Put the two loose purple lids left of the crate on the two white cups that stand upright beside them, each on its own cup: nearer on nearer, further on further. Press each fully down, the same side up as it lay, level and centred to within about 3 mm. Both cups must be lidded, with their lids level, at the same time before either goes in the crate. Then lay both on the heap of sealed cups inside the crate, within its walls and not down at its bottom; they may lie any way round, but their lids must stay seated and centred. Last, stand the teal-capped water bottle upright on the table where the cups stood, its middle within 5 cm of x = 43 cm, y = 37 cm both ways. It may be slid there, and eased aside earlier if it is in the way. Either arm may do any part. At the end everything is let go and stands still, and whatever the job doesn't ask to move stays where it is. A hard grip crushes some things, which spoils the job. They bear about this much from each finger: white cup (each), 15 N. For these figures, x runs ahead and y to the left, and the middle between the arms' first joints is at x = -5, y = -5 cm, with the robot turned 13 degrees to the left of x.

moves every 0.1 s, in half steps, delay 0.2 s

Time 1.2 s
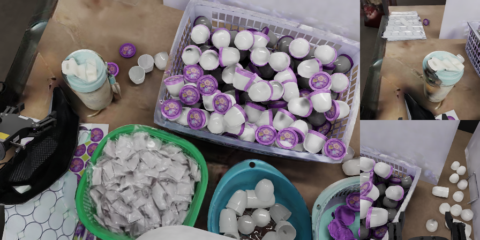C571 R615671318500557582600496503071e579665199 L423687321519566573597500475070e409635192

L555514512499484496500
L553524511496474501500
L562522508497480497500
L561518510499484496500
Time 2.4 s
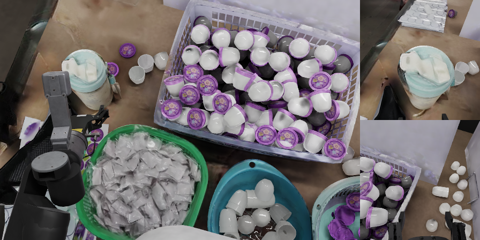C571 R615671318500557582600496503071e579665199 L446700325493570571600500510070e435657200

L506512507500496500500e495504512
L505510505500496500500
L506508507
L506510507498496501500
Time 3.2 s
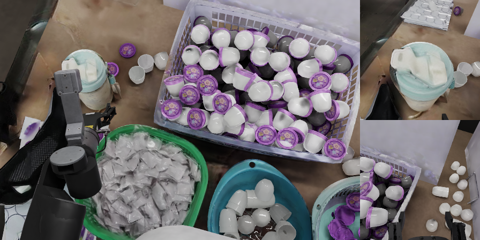C571 R615671318500557582600496503071e579665199 L449704327490571570599500514070e438659203

hold
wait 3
L494518514
L487536528
L485538535
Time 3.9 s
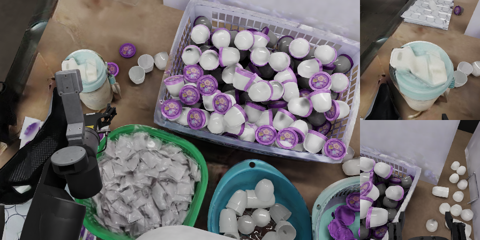C571 R615671318500557582600496503071e579665199 L449704328490571570599500514070e437659204

L485530535
L481514536
L476504534
L462498537
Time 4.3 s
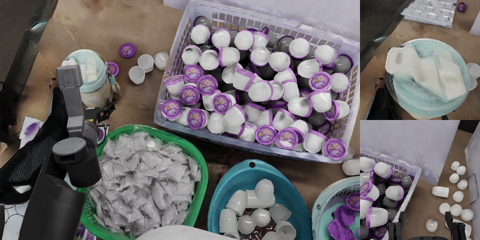C571 R615671318500557582600496503071e579665199 L446711335491571570599500514070e435661211

L455498539
L451498540
L450498538
L450498538
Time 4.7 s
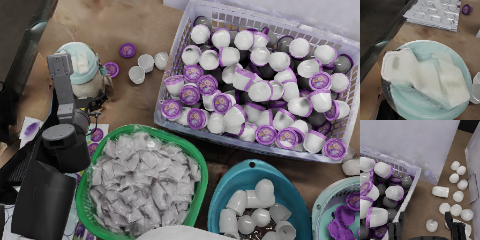C571 R615671318500557582600496503071e579665199 L439711342491571570599500514071e433662217

L450498538
L468498525
L470498521
L473498522
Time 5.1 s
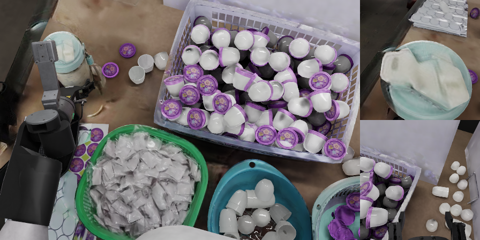C571 R615671318500557582600496503071e579665199 L431711349490571570599500514071e429662223

L469498523
L478498516
L483500513
L484500511
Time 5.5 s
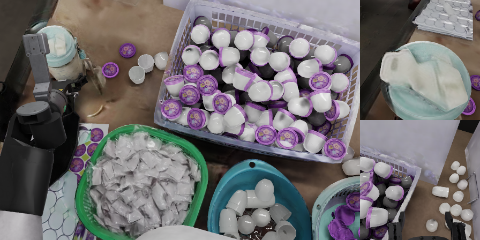C571 R615671318500557582600496503071e579665199 L427711353490571570599500514071e427661226

L482498511
L484498511
L486498510
L488498508
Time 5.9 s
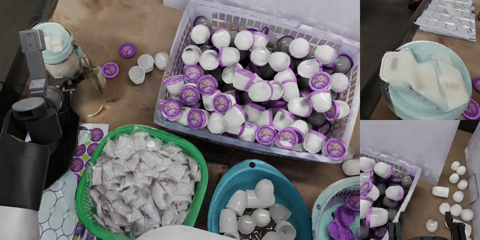C571 R615671318500557582600496503071e579665199 L426711354490571570599500514071e426661228

L488498508
L488498508
L491498506
L495496504
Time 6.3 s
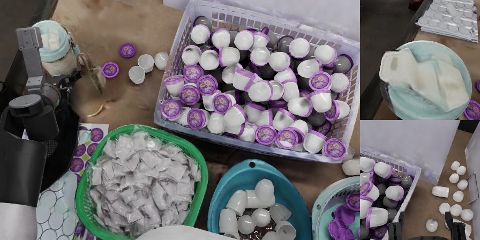C571 R615671318500557582600496503071e579665199 L424712356490571570599500514071e425661229

L496496501
L496498501
L496498501
L496496501
L496498501
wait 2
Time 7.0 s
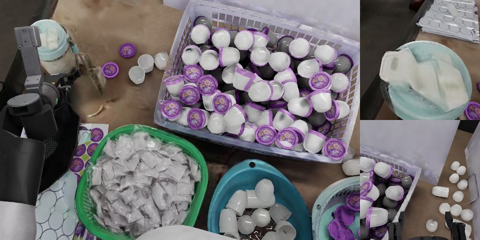C571 R615671318500557582600496503071e579665199 L423711356490571570599500514071e425660229

hold
L505486480502500499495
L508472462502500499495
L531470452494512502490
L553476452488524501491
L540482472494518502494
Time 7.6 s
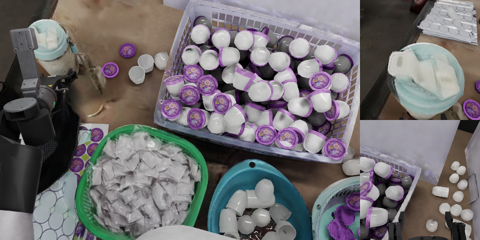C571 R615671318500557582600496503071e579665199 L425707351491571569599501512064e424660226

L546492485492522502500
L563500489488530503500
L570498498487536506500
L567498502487536506500
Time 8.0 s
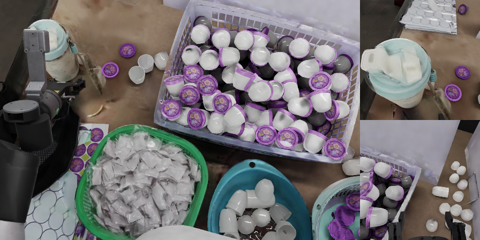C571 R615671318500557582600496503071e579665199 L434705347501576565600503495059e419657225

L558498509486536504500e447464558
L554500508486536504500e445458565
L547498512488536508500
L551498511487536506500
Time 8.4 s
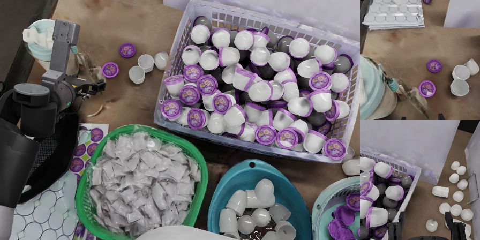C571 R615671318500557582600496503071e579665199 L446704348514581557596503473059e412652233

L552498515487534506500
L552496517488534508500
L552498517489530507500e488456578
L542500516493524504500e493462566
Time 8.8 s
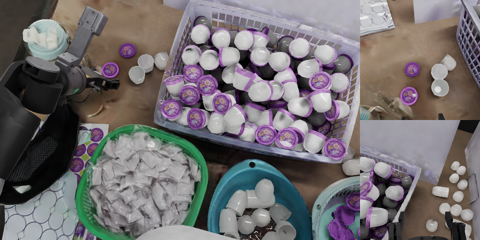C571 R615671318500557582600496503071e579665199 L458704350525587543584502447059e405644249

L532502512495518504500
L525502510495514504500
L522506506495512504500
L516510506497508503500
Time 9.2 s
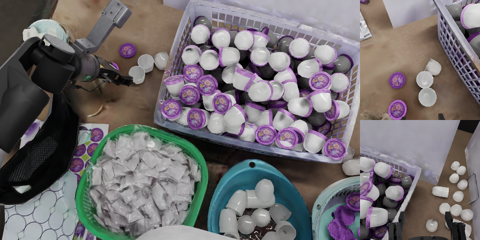C571 R615671318500557582600496503071e579665199 L465703352529589536576501435059e405638259

L513512503496506501500
L515512502496506499500e499484521
L513510503498506501500e498482521
L505508505499506502500
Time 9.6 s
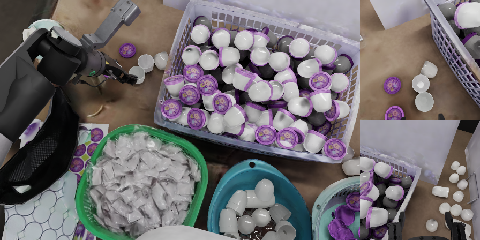C571 R615671318500557582600496503071e579665199 L469705353531590532573499431059e406637264

L507508502
L507508502499504502500
L508506498
L506504498
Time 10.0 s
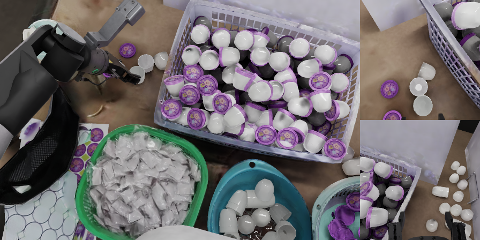C571 R615671318500557582600496503071e579665199 L469706354530590531571500429059e406635267

L503502497
L503502497
L503502497
L503504497
L503502497
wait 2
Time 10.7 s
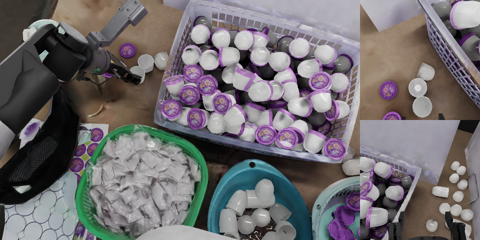C571 R615671318500557582600496503071e579665199 L470706354530590530570500429059e407635267

hold
L507518504
L511532509
L513536509
L508528508
L508522508
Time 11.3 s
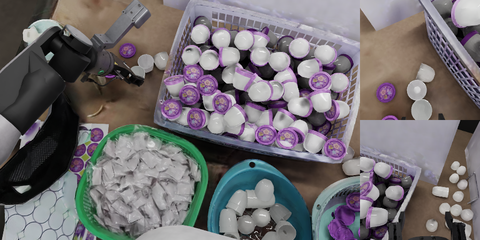C571 R615671318500557582600496503071e579665199 L472711355530591530570500429059e409636268

L506518507
L505514505
L503510503
L504508505e501492510
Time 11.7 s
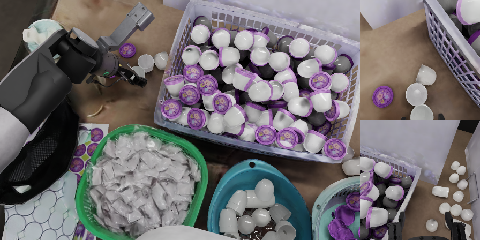C571 R615671318500557582600496503071e579665199 L473714356530591530570500429059e411638269

L504510505e501492510
L498510507
L497510505
L501506504500500500495
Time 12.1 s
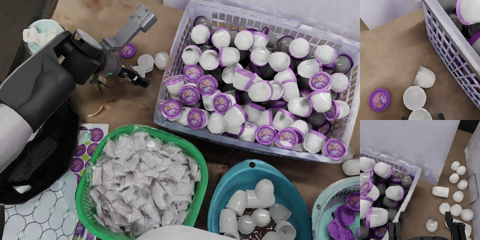C571 R615671318500557582600496503071e579665199 L474717357530591530570500429059e412637271

L501502502500500500495
L499500502500500500495
L499500502500500500495
L499500502500500500495
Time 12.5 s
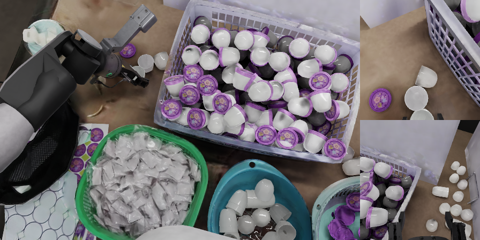C571 R615671318500557582600496503071e579665199 L474717357530591529570500429054e412637271

L500500500500500500495
L500500500499500498495
L500500500499500498495
L498500501500500500495
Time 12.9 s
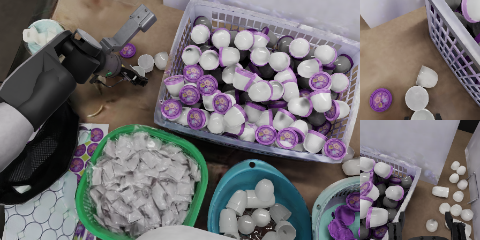C571 R615671318500557582600496503071e579665199 L474717357530591529570500428047e412637271

L500500500500500500495
L500500500500500500495
hold
hold
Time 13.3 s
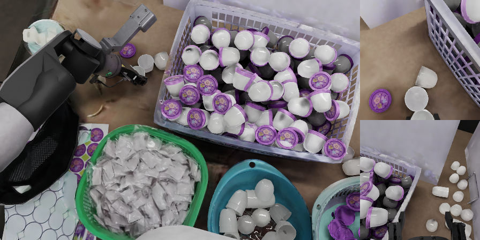C571 R615671318500557582600496503071e579665199 L474717358531591529570500428041e412637271

hold
L496498495
L493498489
L492498488
L494500491
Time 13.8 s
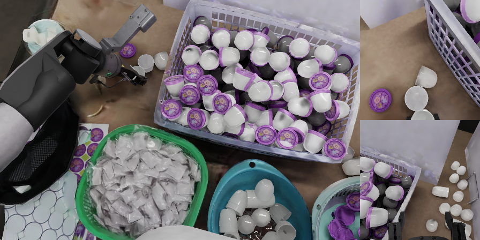C571 R615671318500557582600496503071e579665199 L473717357531591529570500428041e412637271

L494500491
L493500489
L493502489
L496502493
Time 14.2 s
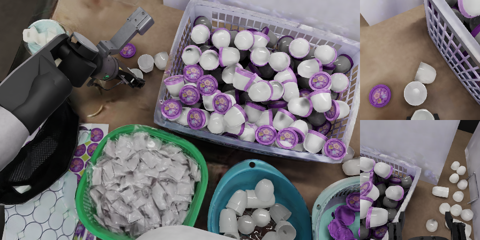C571 R615671318500557582600496503071e579665199 L472717355530591529570500428041e410637269

L499500496500500500517
L499500498500500500517
L499498498500500500512
hold
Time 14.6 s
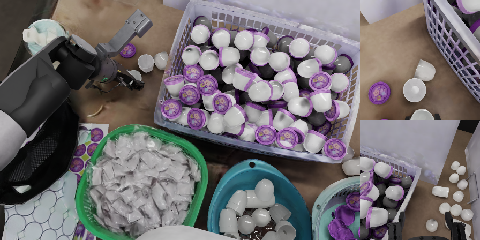C571 R615671318500557582600496503071e579665199 L472717354530591529570500428055e409637269

hold
hold
hold
L493480496
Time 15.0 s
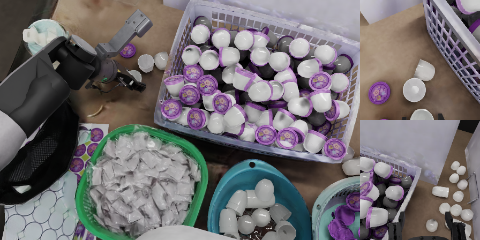C571 R615671318500557582600496503071e579665199 L472717354530591529570500428057e409636268

L485460490
L474458519
L469468548502504499500
L472476551
L473486553501502502500
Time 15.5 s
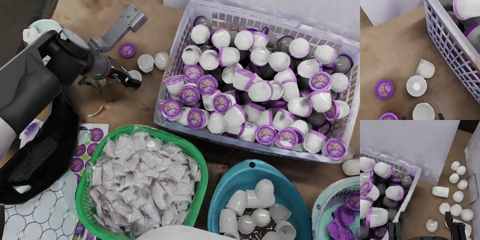C571 R615671318500557582600496503071e579665199 L468711356532591528569499427057e407633269

L477494554500504500500
L479496553
L485496544502502501500
L491498529
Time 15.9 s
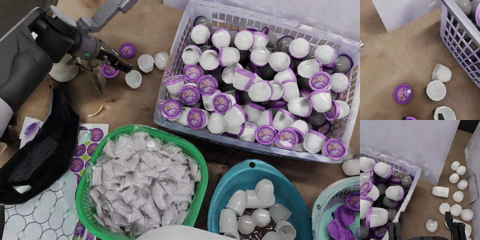C571 R615671318500557582600496503071e579665199 L463709365532591528568499426057e409630274

L496500524
L498504521500502500500
L499506519
L498504517
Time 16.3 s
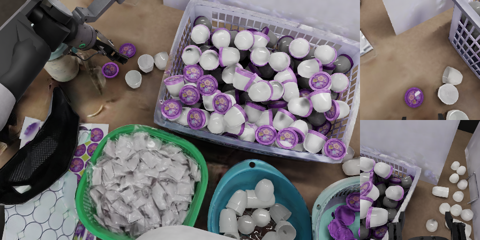C571 R615671318500557582600496503071e579665199 L461709371531591528567500426057e412629278

L500504515
L500502515
L501502512
L499502513500502500500
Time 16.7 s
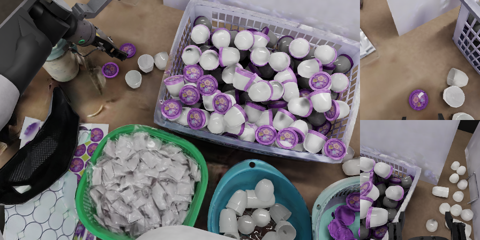C571 R615671318500557582600496503071e579665199 L460710373531591528567500425057e414629280

L500502508
L502500506
L503500503
hold
